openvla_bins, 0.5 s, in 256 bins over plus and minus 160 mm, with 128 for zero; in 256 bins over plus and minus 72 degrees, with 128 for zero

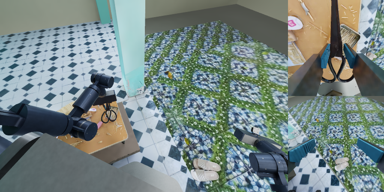R 581 202 726, 27 -12 96, 92 31 -22, 92. L -271 88 931, -1 61 79, 96 -21 18, 29. Base. Head 22 52. Camera 860, 1 -62 -79

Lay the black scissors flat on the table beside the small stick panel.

128 128 128 128 128 128 254 105 106 54 127 150 156 0 128 128 128 128 128
